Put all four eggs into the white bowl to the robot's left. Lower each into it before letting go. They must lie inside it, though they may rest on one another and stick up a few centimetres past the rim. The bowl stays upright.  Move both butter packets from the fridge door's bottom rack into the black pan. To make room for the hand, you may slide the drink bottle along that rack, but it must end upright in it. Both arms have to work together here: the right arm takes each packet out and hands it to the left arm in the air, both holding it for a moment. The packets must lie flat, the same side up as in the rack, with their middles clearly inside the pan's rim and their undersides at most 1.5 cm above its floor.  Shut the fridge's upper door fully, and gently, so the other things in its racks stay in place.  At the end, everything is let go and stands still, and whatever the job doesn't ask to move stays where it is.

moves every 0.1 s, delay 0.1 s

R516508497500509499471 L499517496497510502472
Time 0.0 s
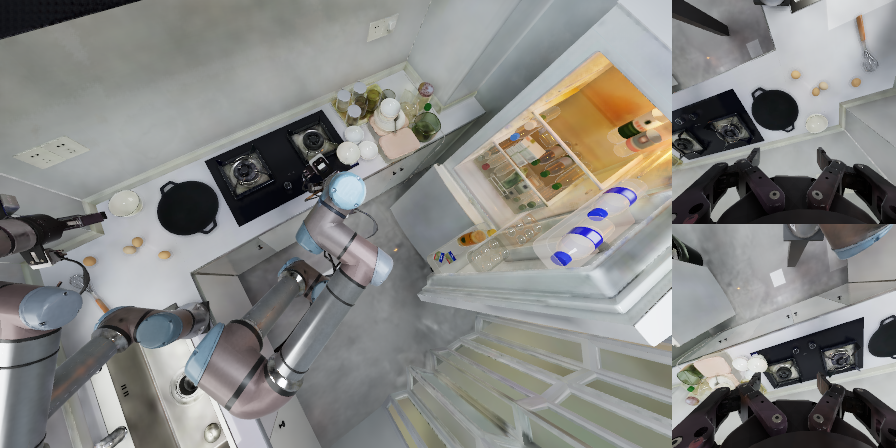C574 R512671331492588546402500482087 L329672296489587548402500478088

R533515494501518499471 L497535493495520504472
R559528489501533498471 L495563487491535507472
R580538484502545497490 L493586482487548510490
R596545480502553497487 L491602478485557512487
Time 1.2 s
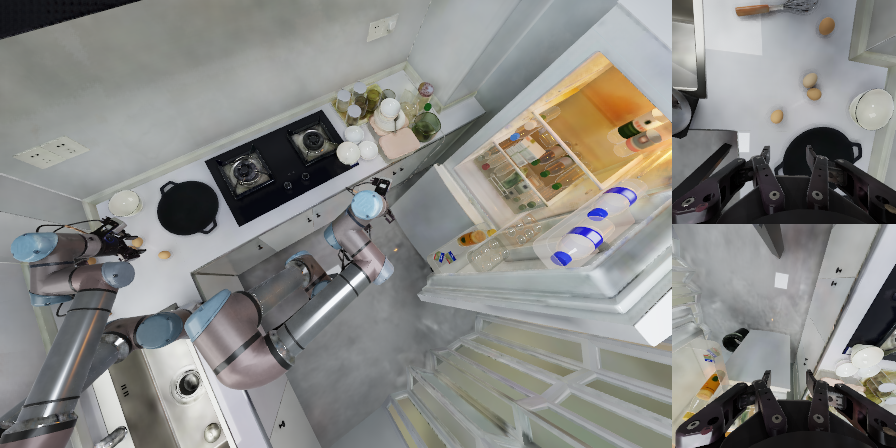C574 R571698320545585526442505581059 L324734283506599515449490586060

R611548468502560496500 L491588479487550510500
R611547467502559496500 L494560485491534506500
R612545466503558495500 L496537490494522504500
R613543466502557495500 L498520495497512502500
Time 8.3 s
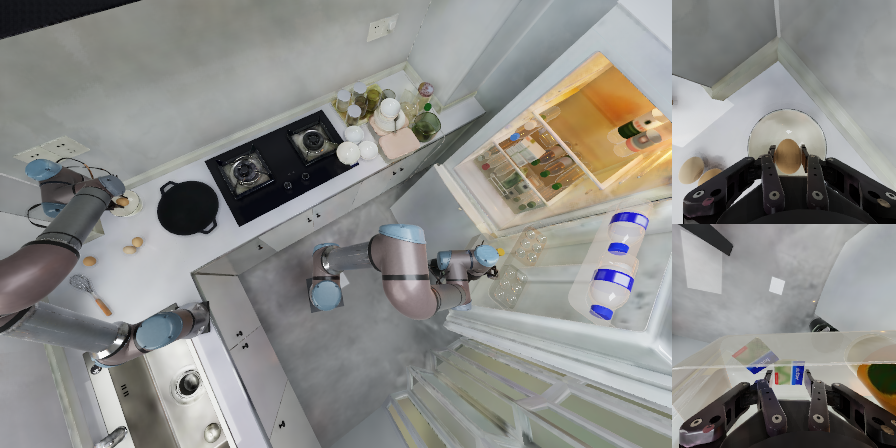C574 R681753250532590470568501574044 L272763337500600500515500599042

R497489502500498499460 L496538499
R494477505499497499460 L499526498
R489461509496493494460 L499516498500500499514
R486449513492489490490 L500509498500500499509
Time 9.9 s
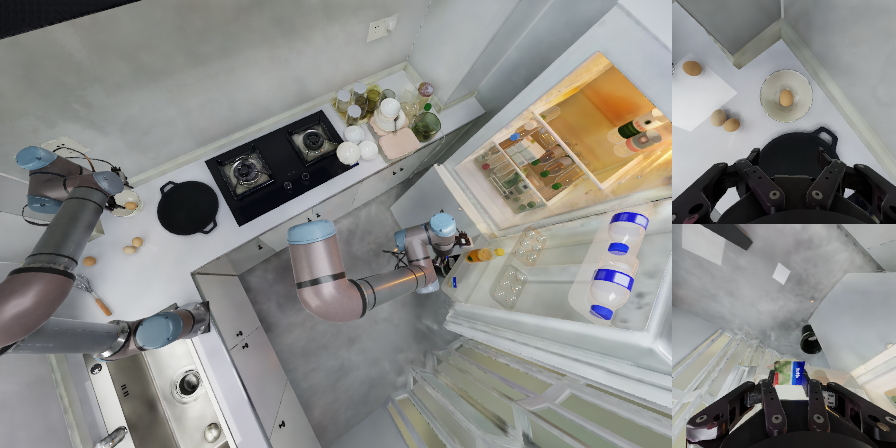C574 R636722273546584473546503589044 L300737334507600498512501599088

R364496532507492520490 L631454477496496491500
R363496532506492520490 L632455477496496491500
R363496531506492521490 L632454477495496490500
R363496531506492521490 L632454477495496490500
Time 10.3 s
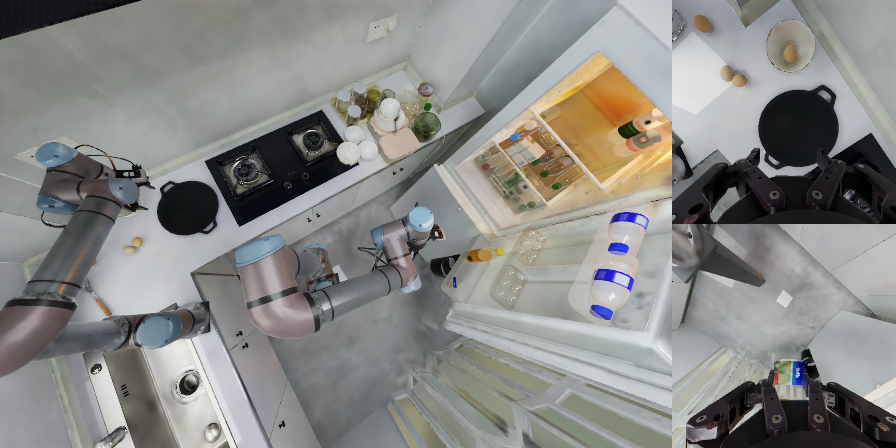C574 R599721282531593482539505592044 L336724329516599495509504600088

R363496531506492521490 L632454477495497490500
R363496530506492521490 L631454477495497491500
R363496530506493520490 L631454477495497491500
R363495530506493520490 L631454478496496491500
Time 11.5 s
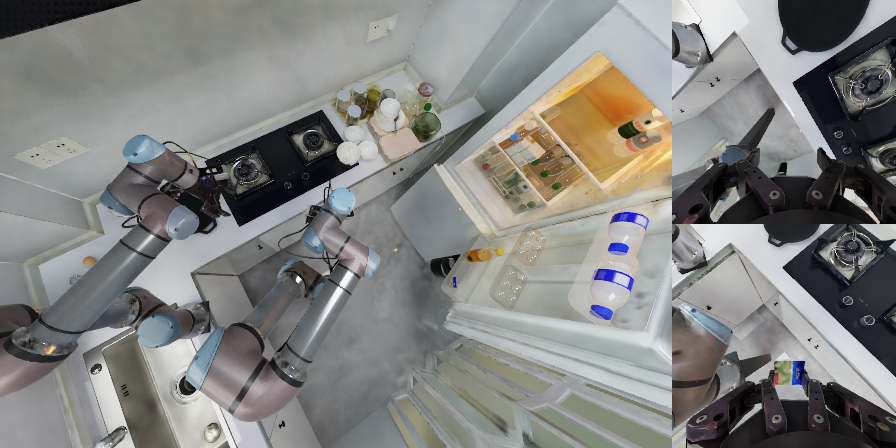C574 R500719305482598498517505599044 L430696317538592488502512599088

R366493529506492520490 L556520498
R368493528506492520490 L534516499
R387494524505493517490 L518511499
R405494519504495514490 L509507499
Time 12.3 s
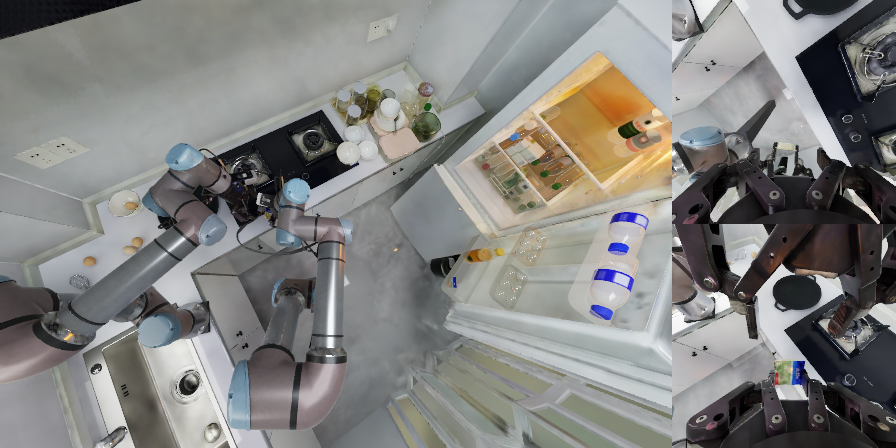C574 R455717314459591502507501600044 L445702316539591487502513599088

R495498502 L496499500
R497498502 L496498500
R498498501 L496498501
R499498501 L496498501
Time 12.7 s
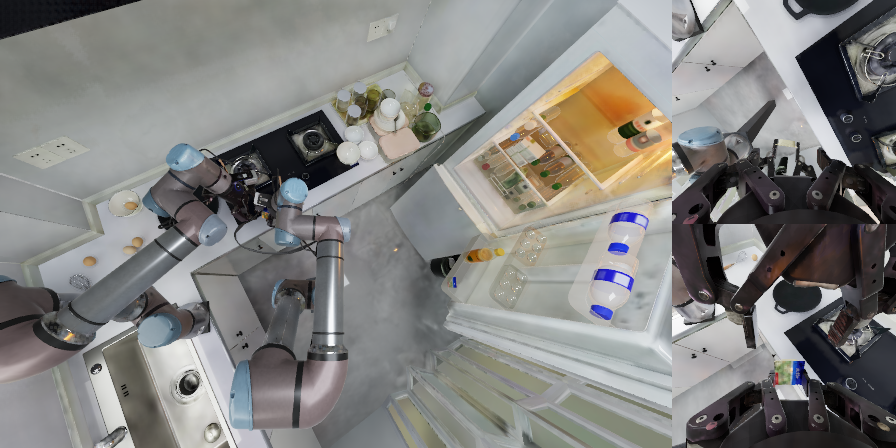C574 R453717315458591502507501600044 L445702316539591487502513599088

R499498501 L496498501
R499498501 L496498501
R499498501 L496498501
R500498501 L496498501
R500498501 L497498500
R500498501 L498498500
R500498501
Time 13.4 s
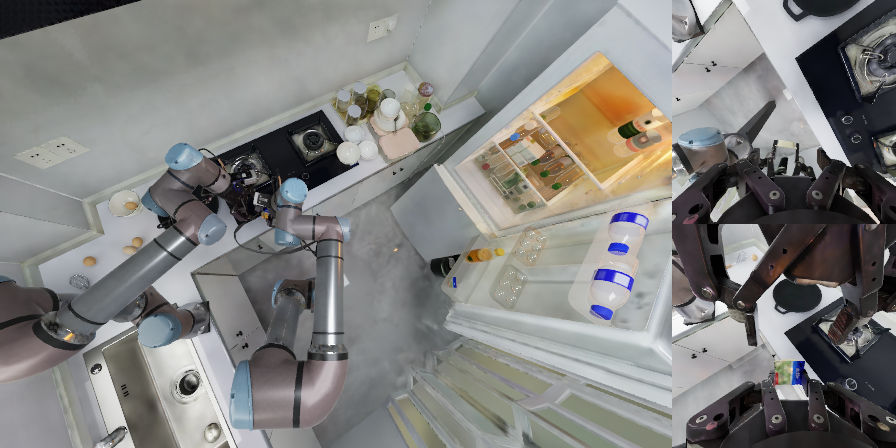C574 R453717315458591502507501600044 L444702316539591487502513599088

R500498501
hold
hold
hold
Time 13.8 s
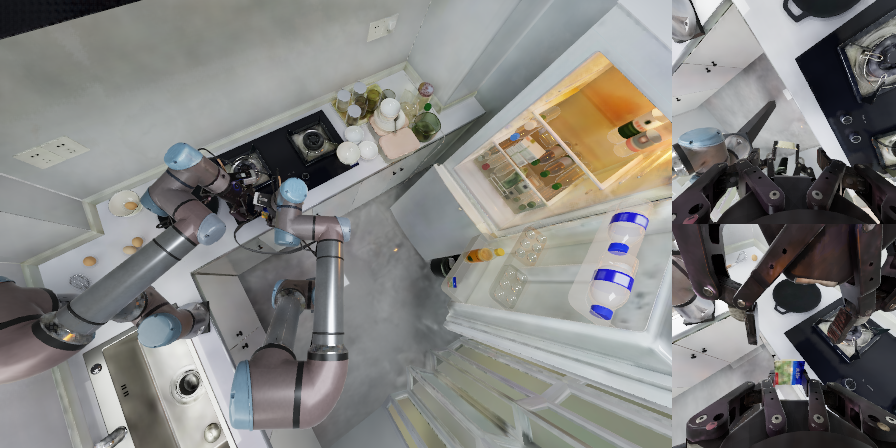C574 R452716315458591502507501600044 L444701316539591487502513599088

hold
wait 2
L507511498500500499472
L514522497499500499472
L517531495499500500472
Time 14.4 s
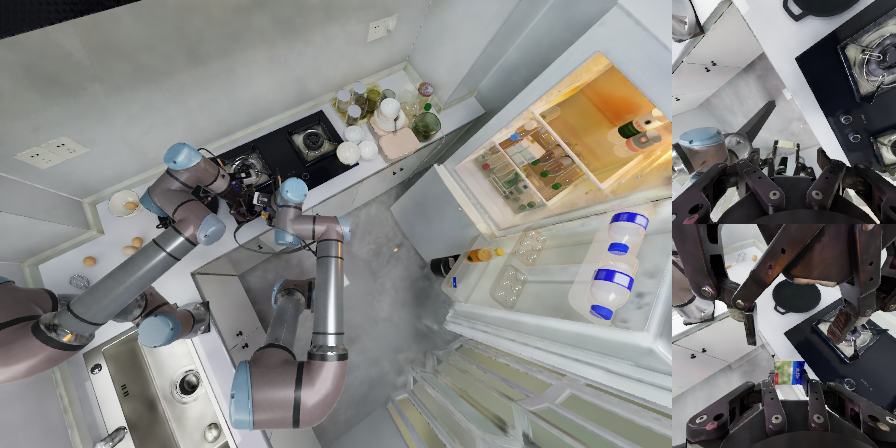C574 R453716315458591502507500600044 L445702316540591488502513599088

L518537495
L513530496499500500481
L508522497499500500494
L504514498500500500493
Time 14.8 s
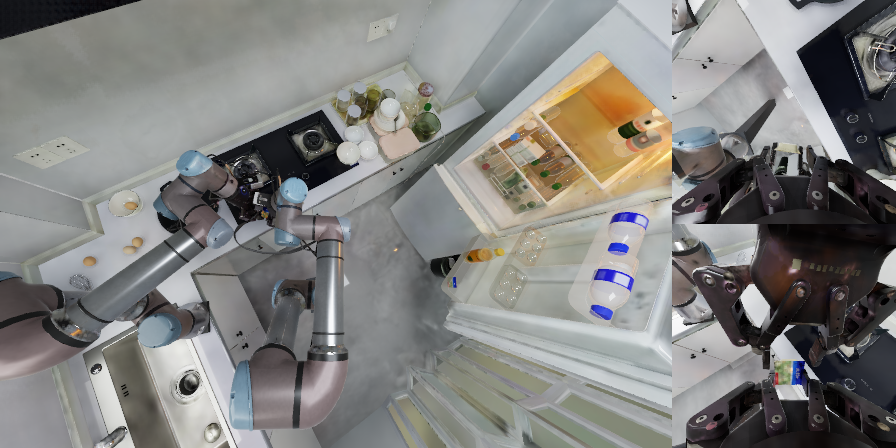C574 R453716315458591502507500600044 L449708315540591487502513599060

L502508499500500500494
L501505499
L500504500
L500503500
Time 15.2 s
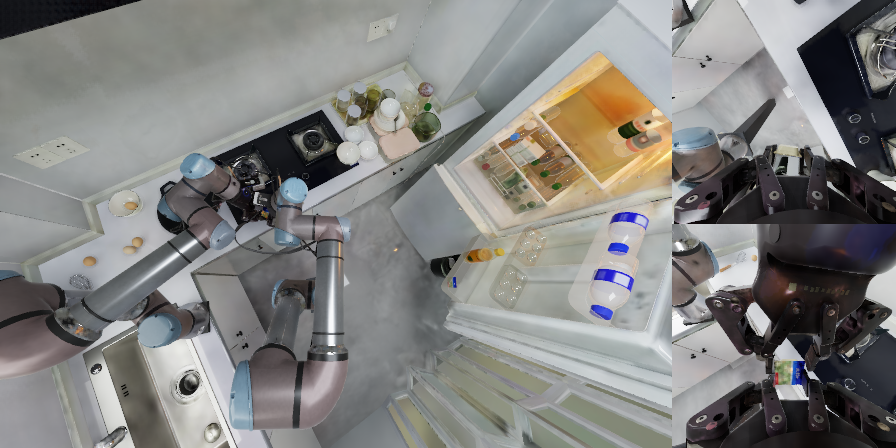C574 R453716315458591502507500600044 L449710315540591487502513599054

L500503500
L499503500
L499503500
L499503500
L499502500499500501460
L500502500499500501460
L500502500499500501460
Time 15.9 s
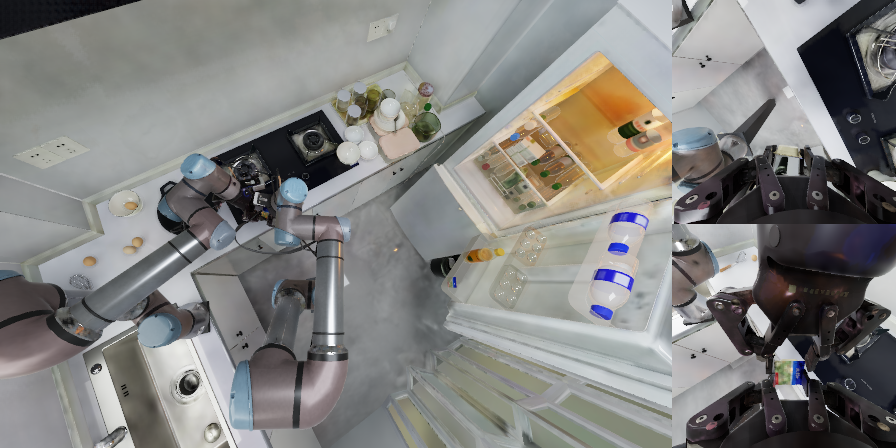C574 R453716315458591502507501600044 L449711315540591487502513599053

hold
L500501501500500500460
L500501501500500500460
L500500501500500500460
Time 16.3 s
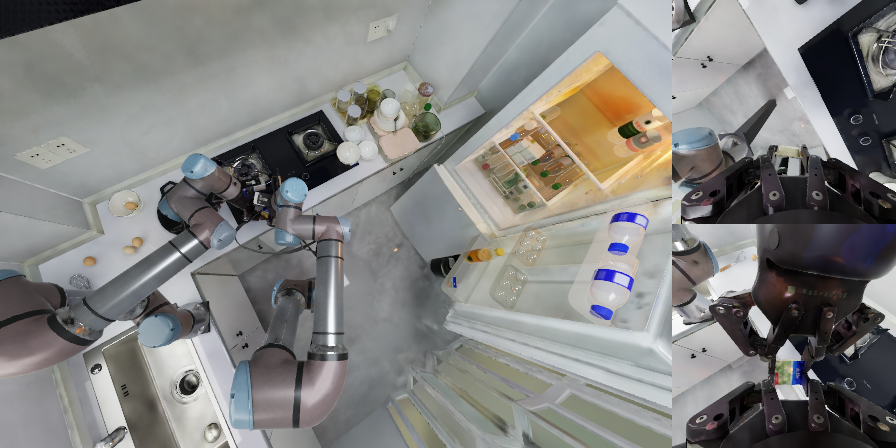C574 R453716315458591502507501600044 L449711315540591486502514599045

hold
R499500500500500500516
R499500500500500500516
R515503499500500500516 L493487503
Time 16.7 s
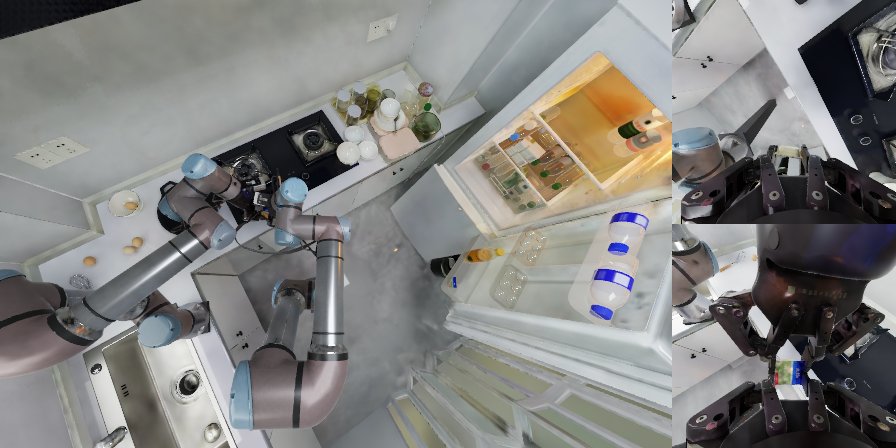C574 R453716315458591502507501600044 L449711315540591486502514599044

R530506497500500500516 L487474505
R559507493499501497512 L462480509501497496490
R582508490498503494500 L439490513502493491490
R604506485497505490500 L417514515503489486490
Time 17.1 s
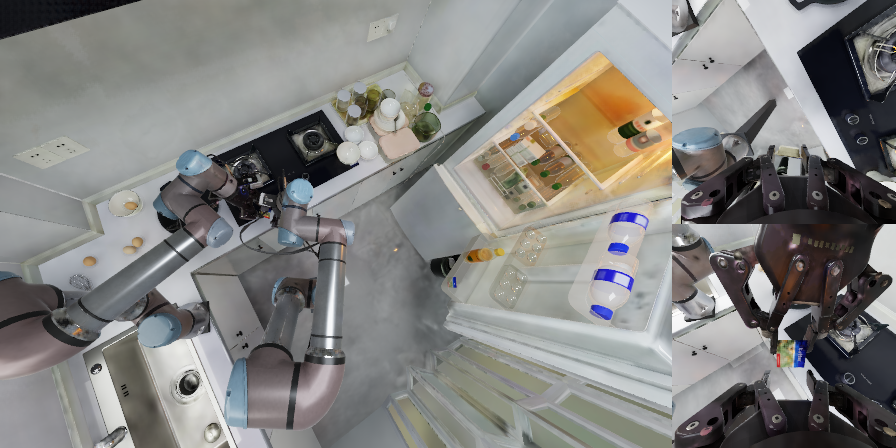C574 R462718314459591502507501600060 L444707316541590487501514599044

R620504481495507486500 L402535516504486482490
R630501478494508483500 L393550517505484479490
R635500476493509482500 L388558516505483478490
R638498475493509481500 L385562516505482477490
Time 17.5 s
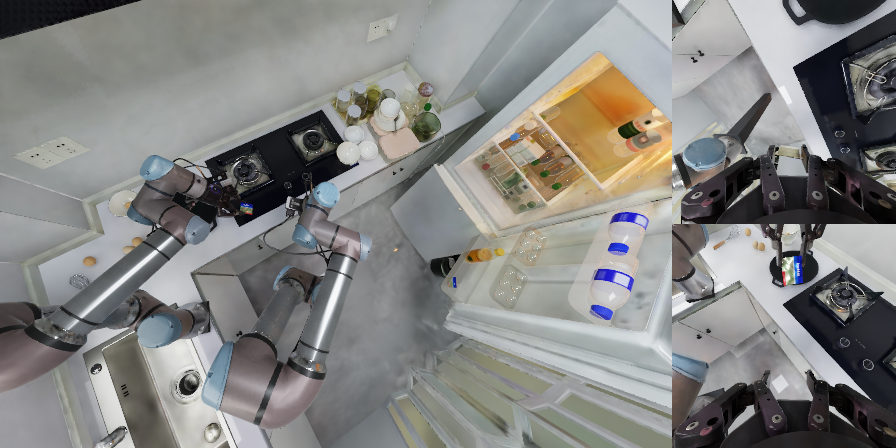C574 R491719311471596500513504599060 L421716321556583496491511599044

R640497474493509480500 L383564515505482477490
R641497474493510480500 L383566515505482477490
R641497474493510480500 L383566515505482477490
R642497473493510480500 L383566515505482477490
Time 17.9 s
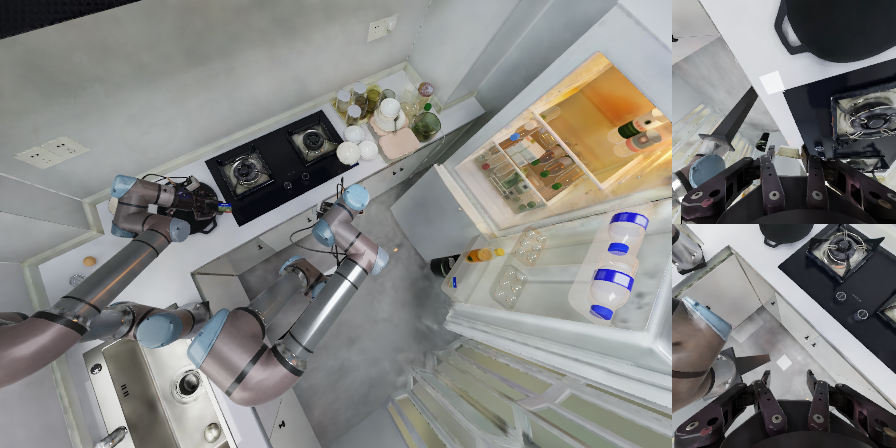C574 R520719306485599497521506598060 L397729324569572507480510597044

R641498472492510480500 L383566515505482477490
R640499470492510480500 L388565513505484479490
R639501467492510480500 L394564511505485482490
R636502464493510479500 L406563507504489486490
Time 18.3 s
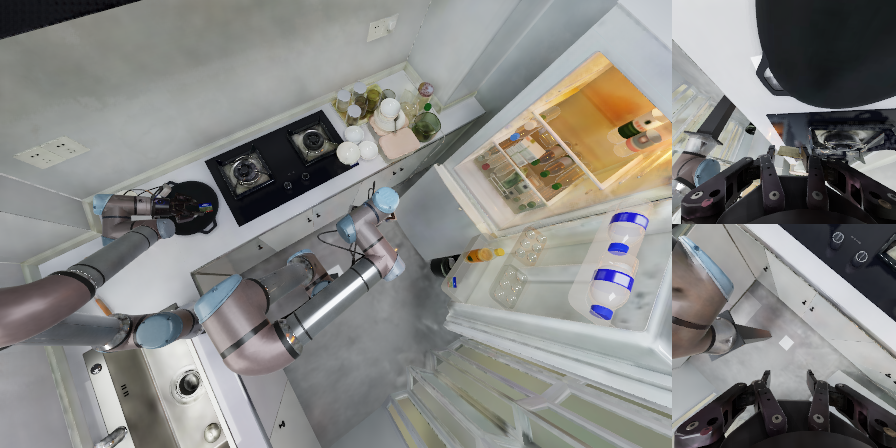C574 R559719299503600491531508595060 L366747328580556521467512594044

R635504461493510479500 L416560504503492490490
R632506458493510479500 L430558501502495494490
R630507455493510480500 L441557498501497497490
R627509452493510480500 L459549498
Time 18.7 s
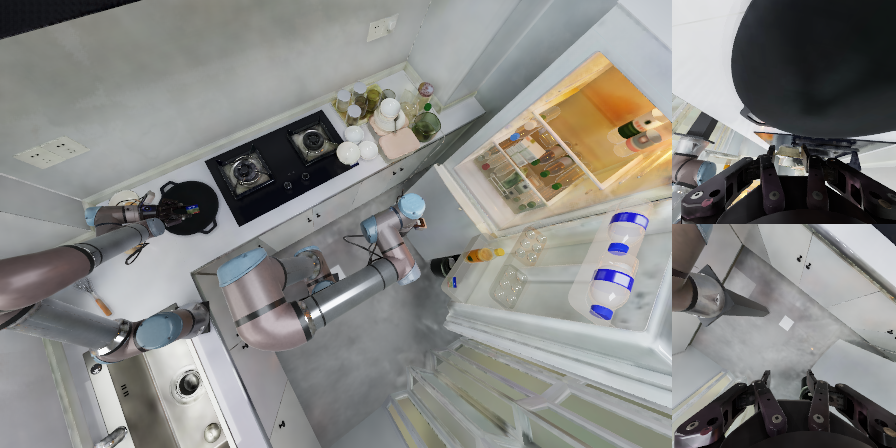C574 R591721291519597484540507591060 L347762329582550528462512592044

R624510449493509480500 L474542498
R621512447492509480500 L485529499
R619513444492509480500 L492518499
R615515442493509480500 L496510500500500500514
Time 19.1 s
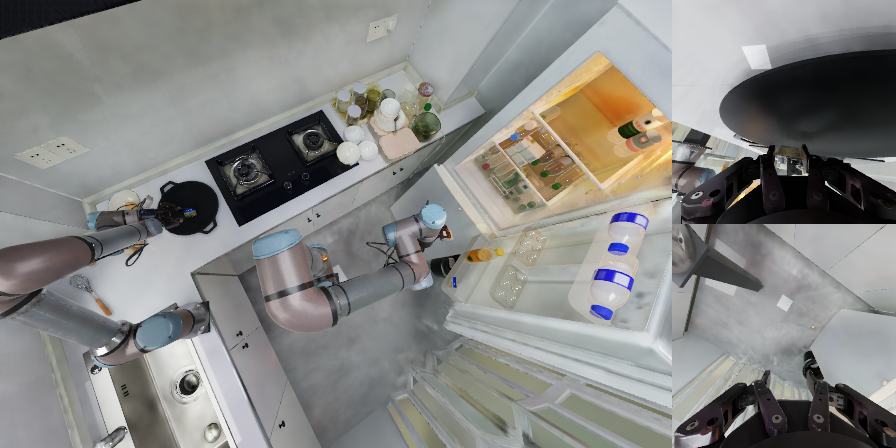C574 R621724279533592477548505588060 L341771329582549528461513591044

R612516441493510480500 L497505500500500500512
R596514447494508483500 L496488500500500500512
R581512454495507486500 L494472499500500500512
R556508467496505490500 L485454493497496503512
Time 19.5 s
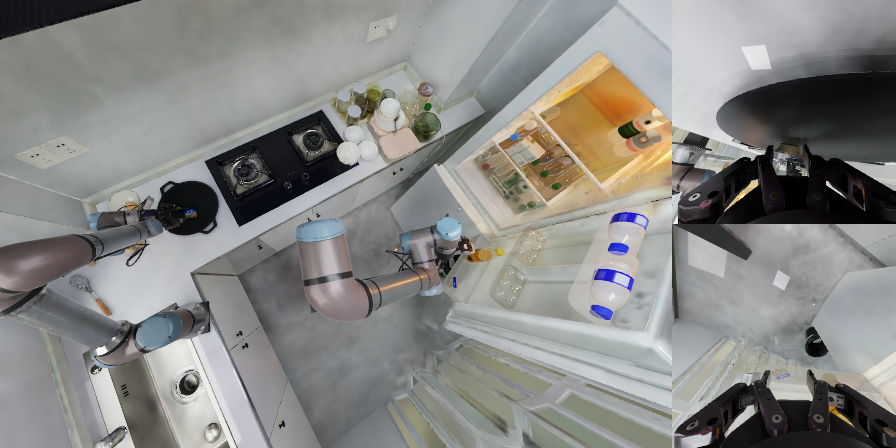C574 R646728266544584469555502584060 L340771328582549528461513591057

R535505479498503494500 L476441488493492507500
R520502488499502496500 L456449474483481517505
R510500494 L440462461474471526505
R506499497 L425476450466462534500
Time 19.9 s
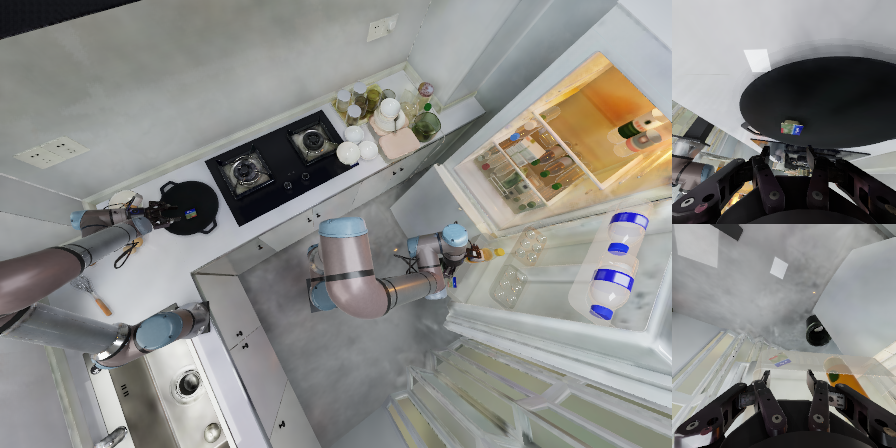C574 R654729261547581467557500582060 L333758325575559530452517586061

R503498499 L416486443461456539500
R502498500 L410491439459453542500
R502498500 L407493436458451543500
R502498500 L408498435460454542500
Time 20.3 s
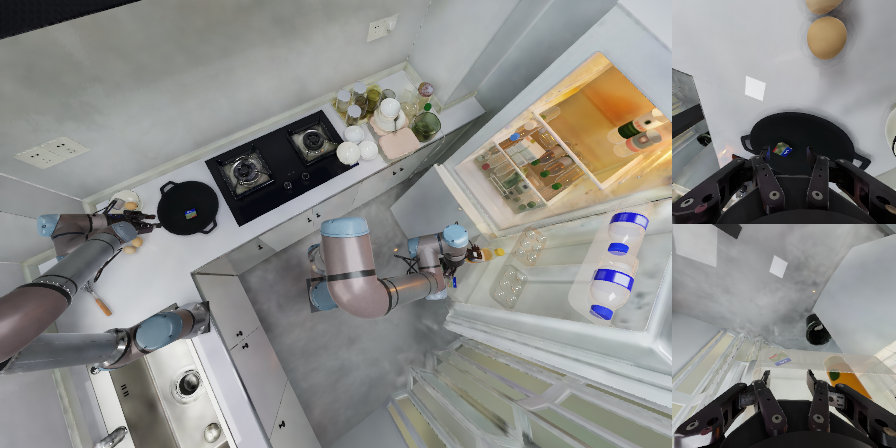C574 R655729261548581466557500582060 L313756311540588526420520556061

R502498500 L409502435462456540500
R502498500 L424509445471467531500
L438515456480477522500
L459513471488486513500
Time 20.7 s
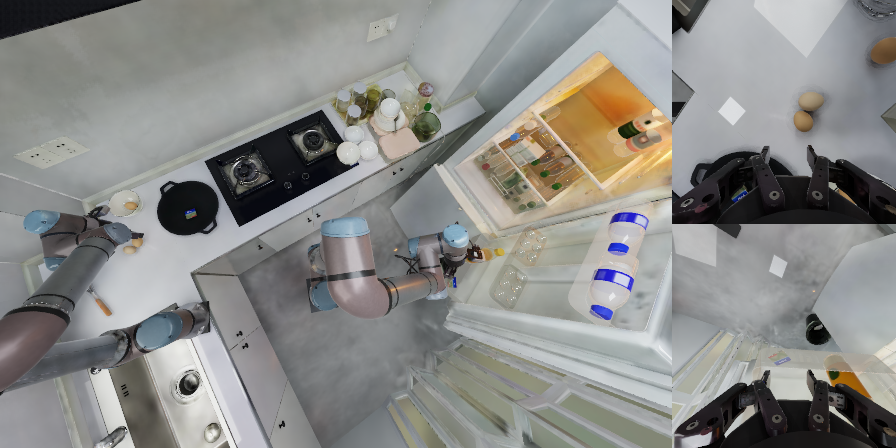C574 R655729261548581466557500582060 L295757298509599507403507524061

L475510482494492507500
L486507490497496503500
L493504494
L497502497
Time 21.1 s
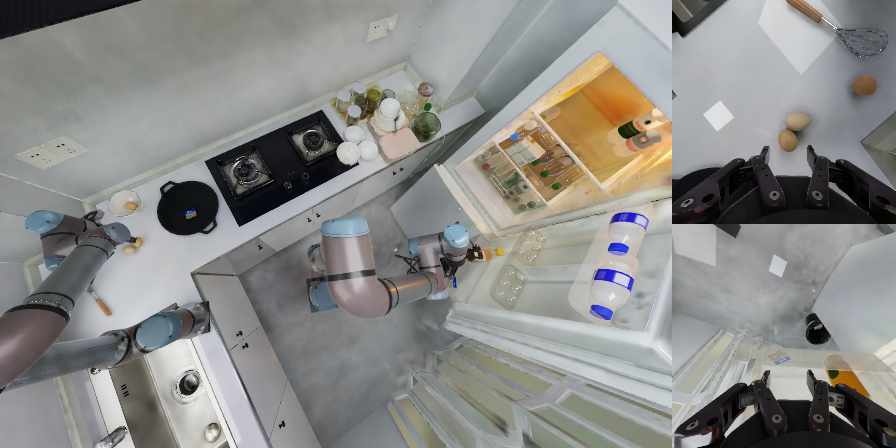C574 R655729261548581466557500582060 L288760293500600500401500516061

L498501498
hold
hold
R508505486503498506460 L500512498
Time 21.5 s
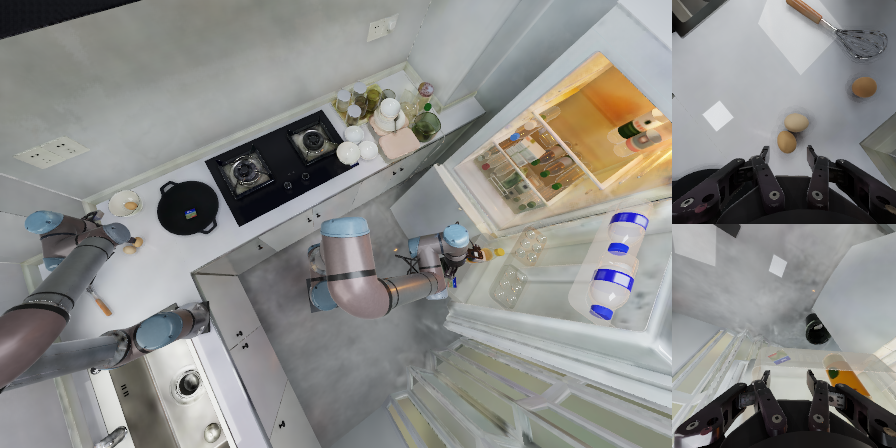C574 R655729261548581466557500582060 L287760292500600500401500515061

R518509472507495511460 L501523498
R526522463510497516460 L501534498
R532533458511500519490 L501541498
R529543464510506518460 L501542498
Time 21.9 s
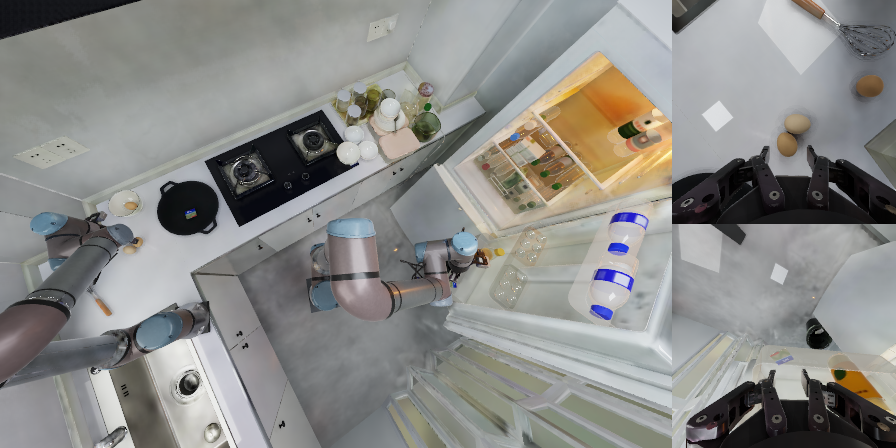C574 R660732254541587472555501583028 L287766292500600500401500515061

R526550471508511516473 L501540498
R519550480505514513480 L501530499500500500488
R513548486503514511481 L501519499500500500488
R509539491501511508495 L500511500500500500460
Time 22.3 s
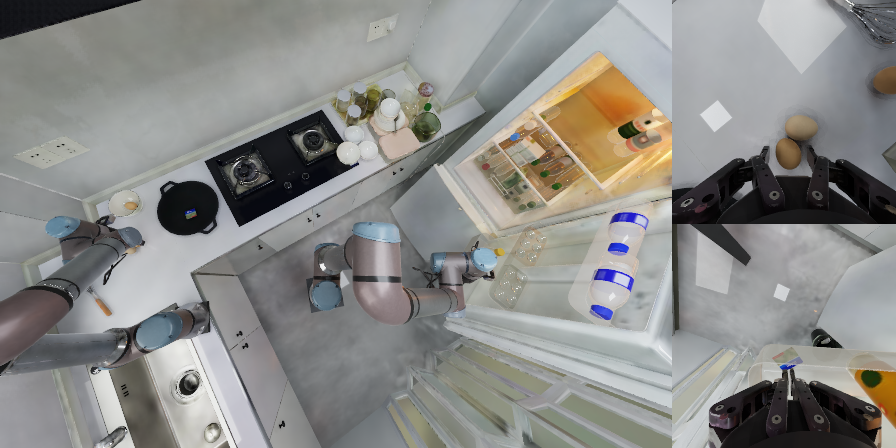C574 R666744248527593475562504578001 L287774292500600500401500515061

R506530494500507505500 L500506500500500500460
R504520496500504503500 L500503500499500500460
R502512498 L500502500499500500460
R501506499 L500484500499500500460
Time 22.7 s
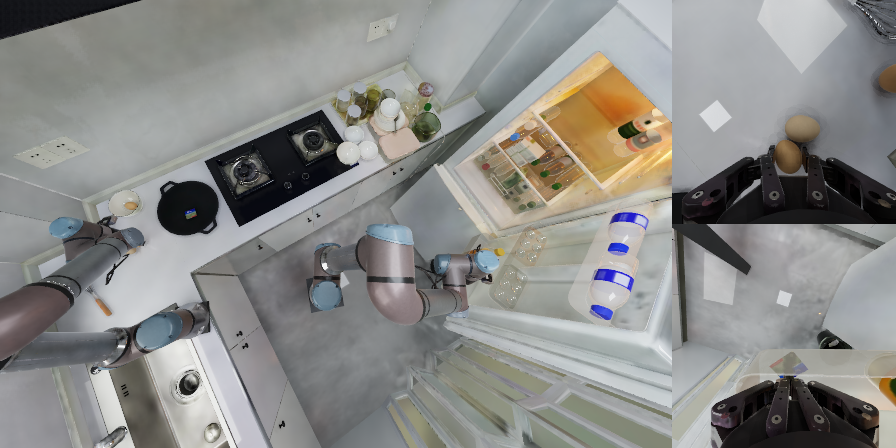C574 R667750246521594473567506574001 L287775292500600500401500515043

R501503500 L500468500499501500460
R501502500 L499449515500508500460
L497435531501515500490
L495440556500528500490
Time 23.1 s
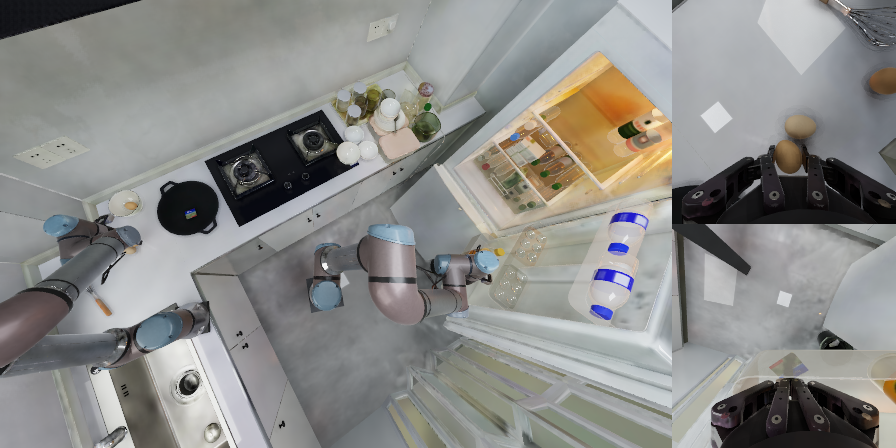C574 R667751246521594473567506574001 L287769292500600499401500517043

L492448578500539500490
L491459594500546500490
L490468605500551500490
L489476609500545500490
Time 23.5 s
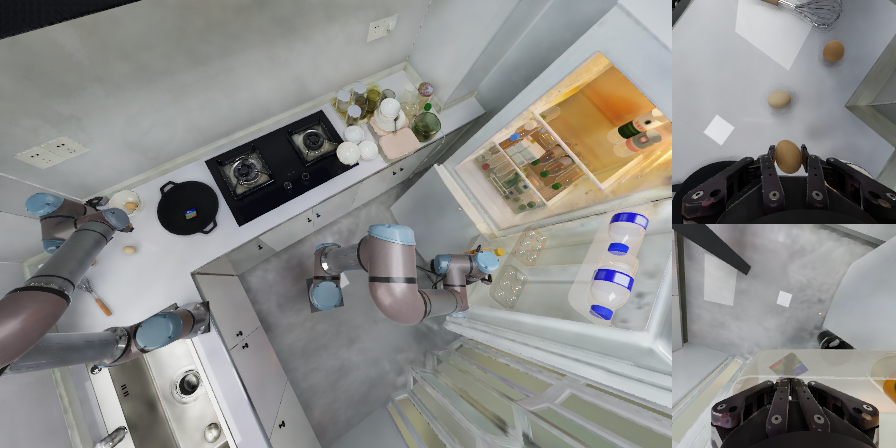C574 R667751246521594473567506574001 L285755312500600500413500548043

L489483611500539500490
L491489597500527500490
L492495583500517500490
L495498557500510500490
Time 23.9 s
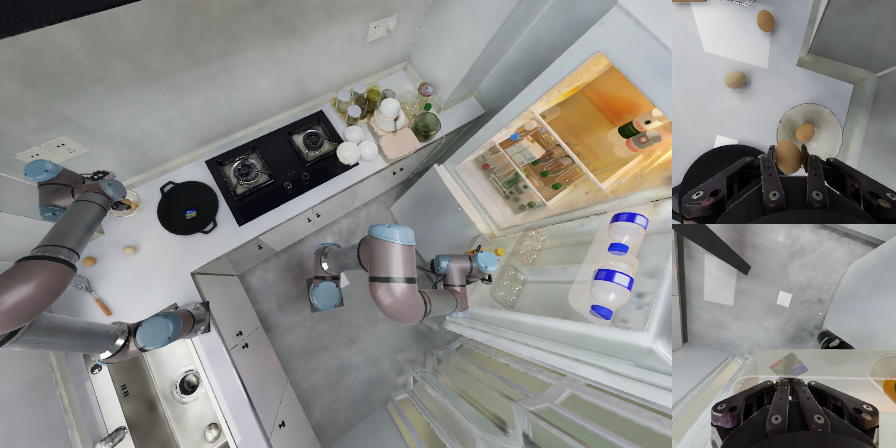C574 R667751246521594473567506574001 L282752335500600500429500571043

L497499536500505500490
L499500520
L500500510
L500500505
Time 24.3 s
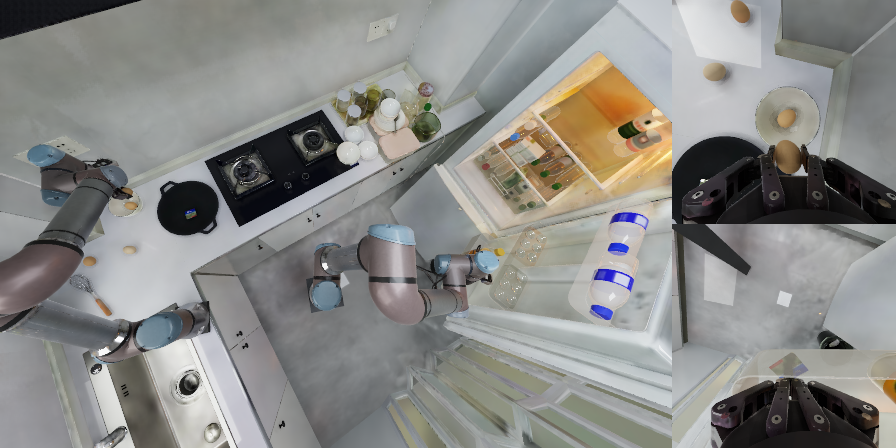C574 R667751246521594473567506574001 L281751345500600500434500575043

L500500502
hold
hold
hold
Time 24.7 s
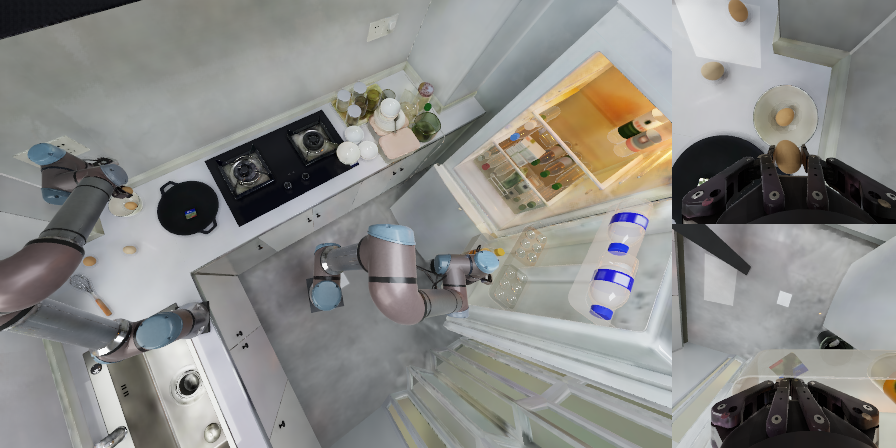C574 R667751246521594473567506574001 L281751346500600500434500575043

hold
R508501499497500497500 L489503491
R516501498495500495500 L479506483
R524500498492500492500 L464510471
R528500499491499491500 L453513463
R531500499490499490500 L452519462
R532500499490499489500 L454525464
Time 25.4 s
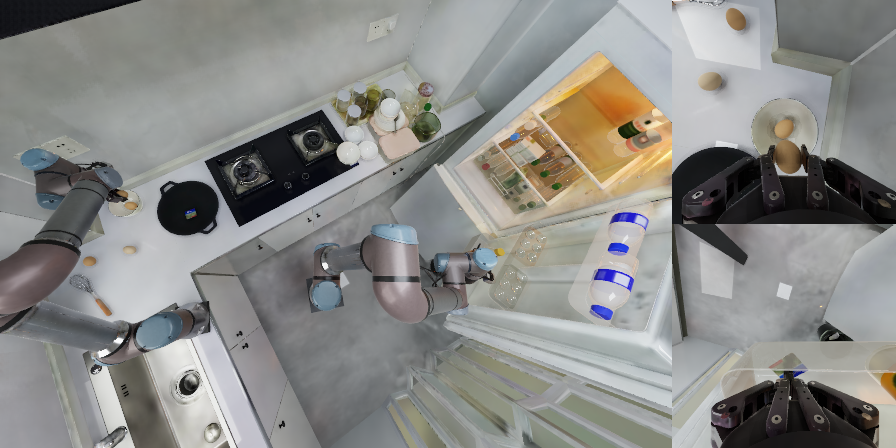C574 R672751245526591468567507574001 L274753341500600500434500575043

R532500498490499489500 L466531473
R531500498490499489500 L478534482
R524500499493499492500 L488527490
R518500500495499495500 L494518494
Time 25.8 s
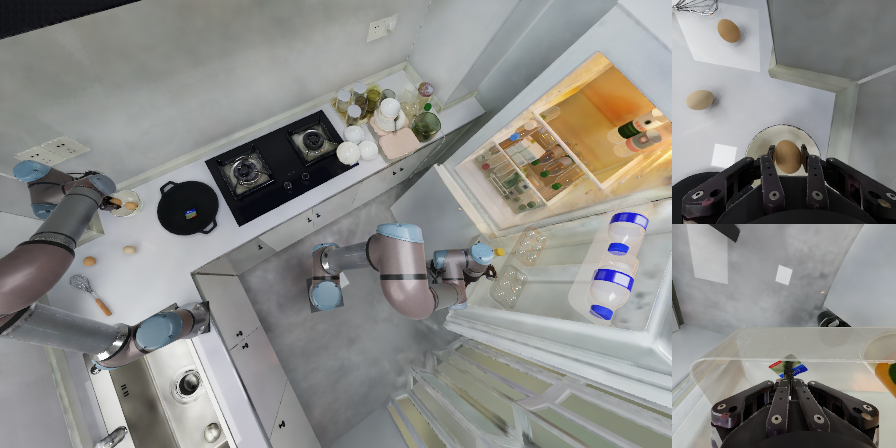C574 R681751245536584460567506574001 L265761334500600500434500575043

R511497501498499497500 L497511497500500500514
R506494501 L498506498500500500509
R502493503500489500540 L499487498500500500509
R499492505501478501540 L499469499500500500509
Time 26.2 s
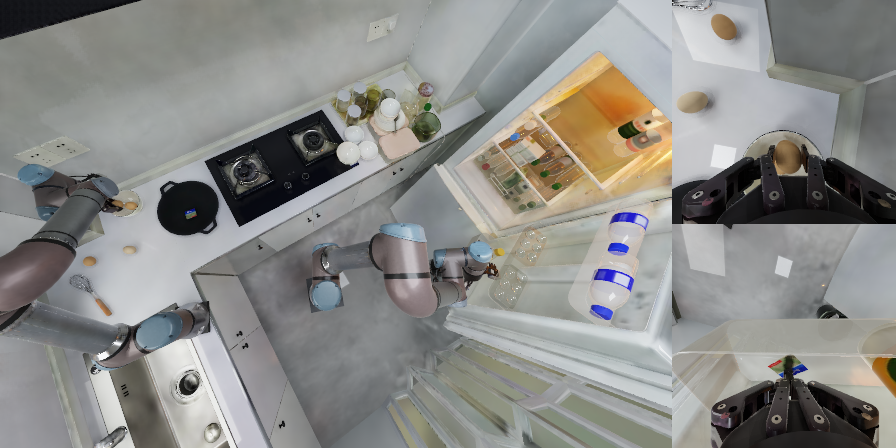C574 R683750245538583459567506574001 L264763333500600500434500575048

R497494507502467501540 L503455486500506500512
R495497508503458501540 L507444475500513500508
R495499509503455501540 L515459448500528500508
R494500509503454501528 L523477424500540500508
